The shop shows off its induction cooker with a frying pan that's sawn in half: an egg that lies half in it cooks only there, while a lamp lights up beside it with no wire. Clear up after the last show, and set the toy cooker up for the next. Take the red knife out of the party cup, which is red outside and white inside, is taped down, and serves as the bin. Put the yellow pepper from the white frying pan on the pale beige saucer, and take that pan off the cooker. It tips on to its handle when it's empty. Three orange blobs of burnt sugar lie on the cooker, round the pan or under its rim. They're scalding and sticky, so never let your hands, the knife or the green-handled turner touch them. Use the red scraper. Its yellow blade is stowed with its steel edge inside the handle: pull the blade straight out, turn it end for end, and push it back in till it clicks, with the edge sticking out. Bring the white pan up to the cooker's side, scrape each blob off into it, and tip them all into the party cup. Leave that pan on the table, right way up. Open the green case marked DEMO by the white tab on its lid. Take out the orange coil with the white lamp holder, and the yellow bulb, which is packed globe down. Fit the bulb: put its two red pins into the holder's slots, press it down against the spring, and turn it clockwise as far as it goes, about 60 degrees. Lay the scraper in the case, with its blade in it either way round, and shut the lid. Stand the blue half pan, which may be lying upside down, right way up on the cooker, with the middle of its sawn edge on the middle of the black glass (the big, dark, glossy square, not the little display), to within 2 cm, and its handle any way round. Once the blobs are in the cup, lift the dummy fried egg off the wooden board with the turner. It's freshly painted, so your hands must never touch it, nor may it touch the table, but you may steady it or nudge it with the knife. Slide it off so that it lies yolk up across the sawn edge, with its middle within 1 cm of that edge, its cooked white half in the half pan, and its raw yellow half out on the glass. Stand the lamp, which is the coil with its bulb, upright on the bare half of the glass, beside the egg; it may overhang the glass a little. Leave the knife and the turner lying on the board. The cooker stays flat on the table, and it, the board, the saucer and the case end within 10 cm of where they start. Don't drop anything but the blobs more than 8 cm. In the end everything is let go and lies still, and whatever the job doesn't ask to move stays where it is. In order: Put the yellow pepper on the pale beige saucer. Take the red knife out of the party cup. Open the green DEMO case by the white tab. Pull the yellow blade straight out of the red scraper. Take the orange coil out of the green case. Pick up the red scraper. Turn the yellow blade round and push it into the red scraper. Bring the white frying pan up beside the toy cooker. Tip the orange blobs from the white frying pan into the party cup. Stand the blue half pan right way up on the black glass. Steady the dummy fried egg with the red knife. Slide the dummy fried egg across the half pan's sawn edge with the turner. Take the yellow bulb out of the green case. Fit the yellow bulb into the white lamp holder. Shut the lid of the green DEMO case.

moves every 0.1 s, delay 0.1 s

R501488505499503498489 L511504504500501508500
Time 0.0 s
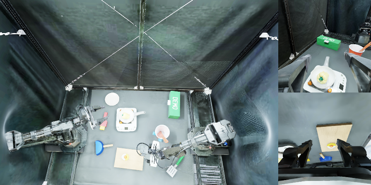C564 R520795279454588504482495402061 L457748338592501539539490408062

R503475510498507497489 L522509508499502517500
R507457523495518493493 L538516513499504531500
R511446537492529489500 L548521517498506541500
R521445541488535484500 L544523515498508541500
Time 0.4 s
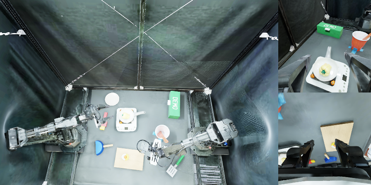C564 R523788283462592507469495405051 L465754341589527537538499408062

R528447538485537482500 L537521509497509536500
R533453530482537481500 L531521505495510535500
R535457525481536481500 L529522506495511536500
R537463517479534480500 L523523504495513538500
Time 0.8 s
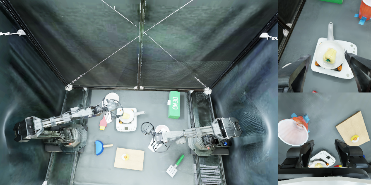C564 R534774296488599502430493429051 L477766346568569526525512404062

R539466512477533480500 L519522503494513537500
R535479506477529482500 L514520500492514537500
R532491502477525484500 L510519499491515536500
R521507499484516490500 L506521498491514532500
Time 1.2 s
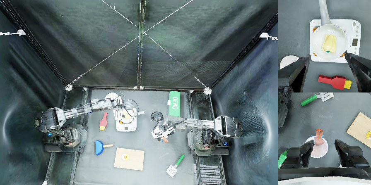C564 R548766300509597477408499461051 L481778348530595510503509400062

R513517499490509494500 L504522497492513527500
R505513498496504498500 L504519497495509516500
R502506499 L505516497498505507500
L506504497
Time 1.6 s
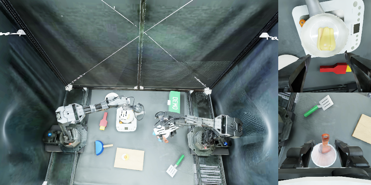C564 R552770300512593466404502471051 L481789348498600498489498401062

L506496498
L506491497501501497500
L506490497501501497500
L506490497501501497500
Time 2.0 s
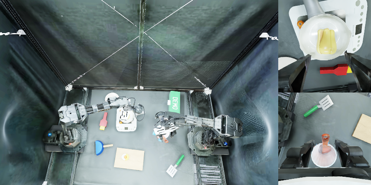C564 R552770300512593465404502472051 L481792348496600498489497401062

L506490497501501497500
L506489497501501497500
L506489497501501497500
L506488497501501497500
L506488497501501497500
L506488497501501497500
L506488497501501497500
L506488497501501497500
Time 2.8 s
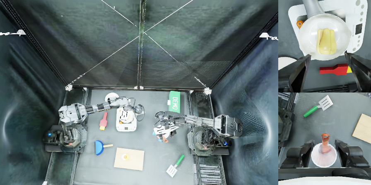C564 R552770300512593465404502472051 L481792348496600498489497401062

L505489498501501497500
L505490499501501497500
L504490499501501497500
R500508502 L505500500501500497500
R499516503 L505510501501500496500
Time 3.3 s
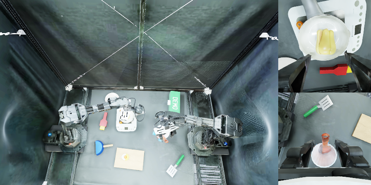C564 R552771300512593465404502472051 L482792348496600498488497401062

R499514502 L504510500
R499513502500501501500 L500513499
R500513502 L500513500
R500511502 L500511499
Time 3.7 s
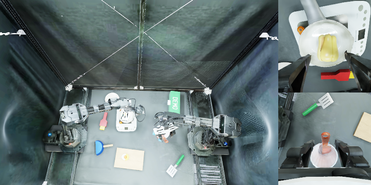C564 R552775301512593465404502472051 L483796348499600499488499401062

R500510502 L499509500
R500509501 L499508499
R499508500 L499507500
R500505500 L499503500
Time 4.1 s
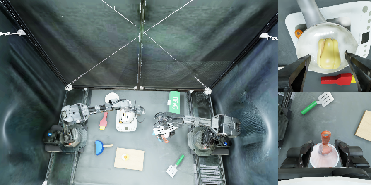C564 R552779301512593465404502473051 L483801348499600499488498401062

R499505500 L498503499
R500506500 L498504499
R500507500 L498505500
R500506500 L499505500
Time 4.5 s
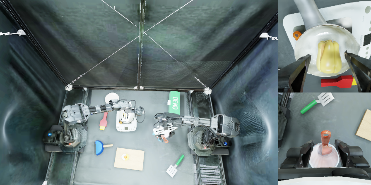C564 R552781301512593465404502473051 L483803348499600499488498401062

R500504500
hold
L498498500
L498497500
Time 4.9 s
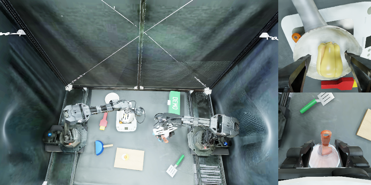C564 R552782301512593465404502473051 L483805348499600498488498401062

L499497500
L499496500
L499496500
L500496500
L500496500
L500496500
L500495500
L500495500
L500496500
L499494501501499499500
L500493501501498498500
L500497501
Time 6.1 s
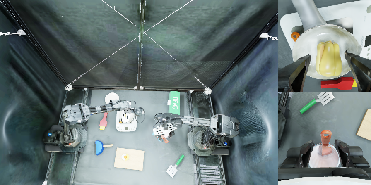C564 R552782301512593464404502473051 L483804348499600499488498401062

L500501501500500500500
hold
hold
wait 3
R500500500501500501460 L500501500500500500460
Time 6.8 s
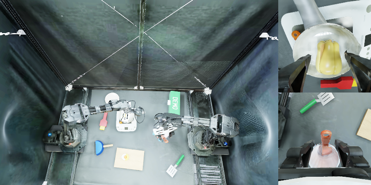C564 R552782301512593464404502473051 L482804348499600499488499401062

R499500499501500501460 L501501500500500500460
R499499500500500501462 L501500500500500500460
R499498499500500501479 L500501500500500500460
R499498499500500500479 L501501500500500500460
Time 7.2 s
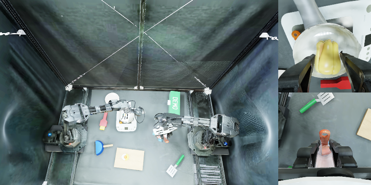C564 R552783301511593465404502473022 L482804348499600499488499401044

R499498500500500501479 L501500500500500500460
hold
R499498500
R499498499
R499498499
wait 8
R500485500 L501491500
R499471499 L500481500
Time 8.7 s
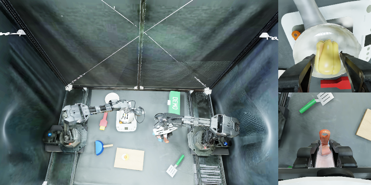C564 R552782301511593465404501473022 L483804348499600499488499401044

R498452500 L500470500
R498441501 L502461500
R499435501 L499448503501498499490
R499434501 L497437506501497498490
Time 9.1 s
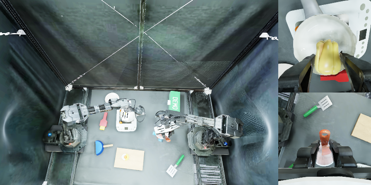C564 R552766301511593464404501473022 L482796348497600498489498401044

R490453502506498501490 L484446522501490498490
R482472504510497502490 L472459538501483498490
R469510505518494504490 L462481551501477499490
R459539505523492506490 L458494554501476499490
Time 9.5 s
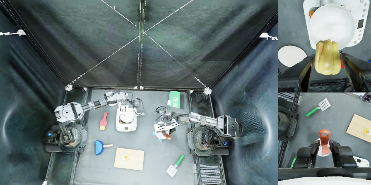C564 R549752302510596472404501472022 L477781356498600498501498400044

R451555503526487510490 L458507551501477499490
R450559501528483511490 L458517548501477500490
R448558493528477514490 L460526544501478500490
R447556486527473515490 L462533542500480500490
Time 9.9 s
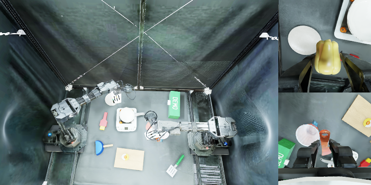C564 R532768303500600503410501457022 L464784374500600499529499404044

R448550474524468517490 L468541534499484501490
R450546464522465517490 L473543527499486501490
R457540452518463517490 L483540514499491501490
R463537443514462516490 L490535506500496501490
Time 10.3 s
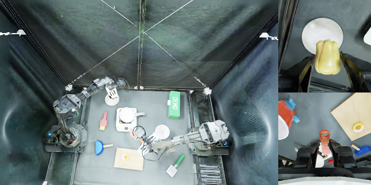C564 R514785293474593525432501427022 L454796387501600499547499412044

R473533436510462514490 L495522500
R482532432508462512490 L496511498
R490532439506468509490 L496504496
R495533448504473507490 L497503497
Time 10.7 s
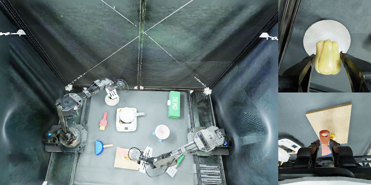C564 R505796272449584519470503405022 L453803388501600499548499412044

R498533470503484504490 L497503497
R499532485502492502490 L497503497
R500527495501497501490 L497503497
R501523498 L496503496
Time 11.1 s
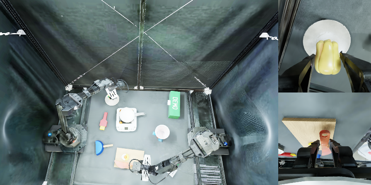C564 R504809261443581511487504401022 L453803388500600499548499412044

R501514498 L497502497
R501507499 L497502497
R501503499 L497502497
R501502499 L497502497
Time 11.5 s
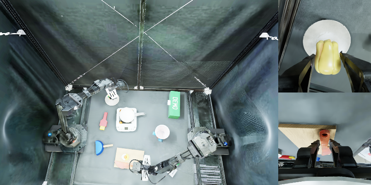C564 R504812261443581511487504401022 L453803388500600499548499412044

R501502499 L497502497
R501502499 L497502497
R501502499 L497502497
L497502497
L497502497
R501501499 L497502497
L497502497
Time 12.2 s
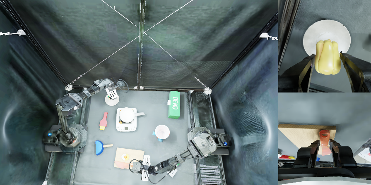C564 R504812261442581511488505401022 L453803388500600499548499412044

L497502497
R502501499 L497502497
L497502497
L498501498
hold
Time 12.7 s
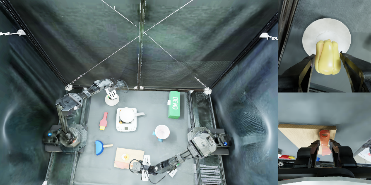C564 R504812261442581511488505401022 L452804387500600499548499412044

hold
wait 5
R501500499500499499515 L501504501
R501500499500499499515 L502509501500500499490
R500500499500500500513 L501512501
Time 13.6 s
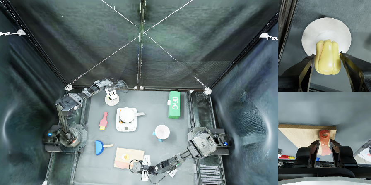C564 R504812261443581511488505401028 L452804387500600499548499412044

L500514500
L499513500
L499513500
L499513500
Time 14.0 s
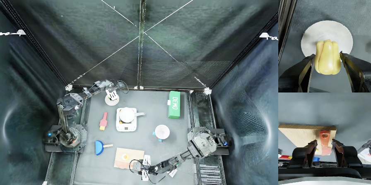C564 R504812261443581511488505401035 L453807388501600500548499413044

L499513500
L498512500
L499509500
L498506500
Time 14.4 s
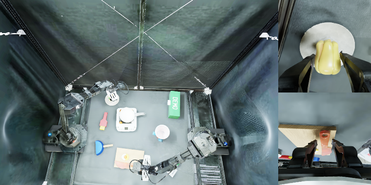C564 R504812261443581511488505401035 L453810388501600500548499412044

L498505499
L498504500
L498504500
L498503500
L498503500
L498503500
L498503500
L498503500
L499503500
L499502500
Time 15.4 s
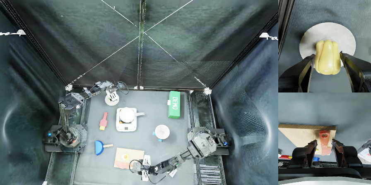C564 R504812261442581511488505401035 L453811388500600499549499413044

hold
hold
hold
R500492501500500500523 L500501500499500500519
R500484501500499500523 L501500500499500500519
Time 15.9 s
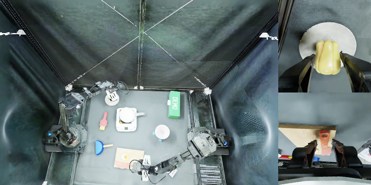C564 R504812261443581511488505401039 L453811388500600499549499413044

R499471502500499500514 L501500500500500500516
R497457503
R491453525504504499500 L501488501
R487456548509507495500 L501478501
